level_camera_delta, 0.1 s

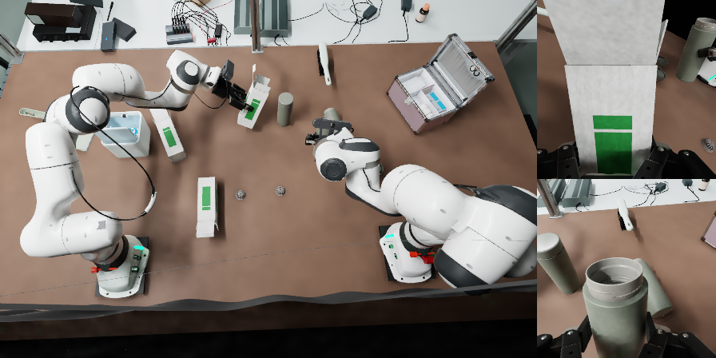R 214 1037 599, 10 70 71, 99 -2 -12, 62. L -61 1103 780, 83 51 -22, 2 -43 -90, 67. Camera 1226, 1 93 38, 100 -1 0

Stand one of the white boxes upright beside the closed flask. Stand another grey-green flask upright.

R453526494521501499459 L524502508519508476460
